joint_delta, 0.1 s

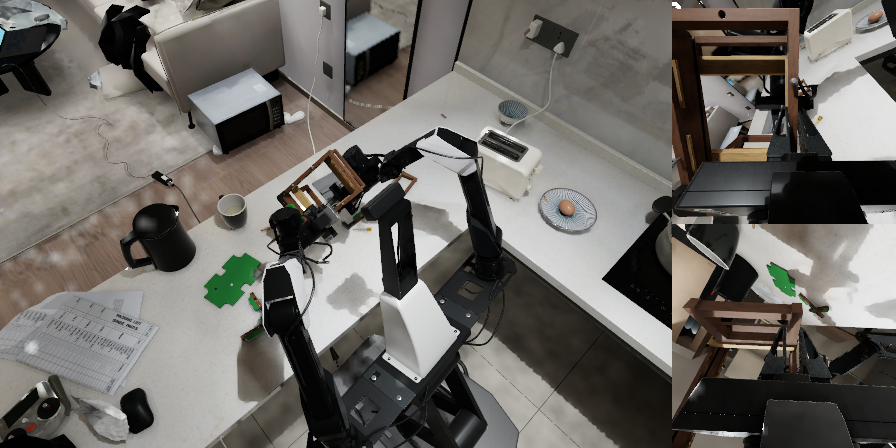R joints 28 101 -70 -3 32 112, 386 -52 163, 28 81 -52, -88 -1 -48, 14. L joints -39 105 -68 -28 -42 55, 337 -46 233, 9 -99 -13, -87 -1 -49, 10. Camera -158 469 1154, 41 -42 -81, -72 -69 0

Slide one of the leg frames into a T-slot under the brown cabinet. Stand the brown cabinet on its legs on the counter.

R496509475518509497496 L502500497502500501490
